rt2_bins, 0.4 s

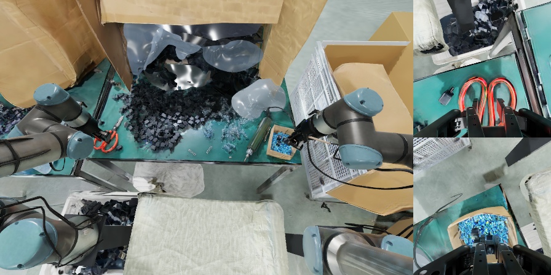R 383 -313 81, 11 22 -97, -90 44 0, 16. L 389 480 24, 0 0 -100, 26 97 0, 37. Camera 57 -7 745, 45 4 -89, 4 -100 -2

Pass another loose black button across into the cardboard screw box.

0 128 129 124 122 131 129 255 128 128 127 128 128 128 147
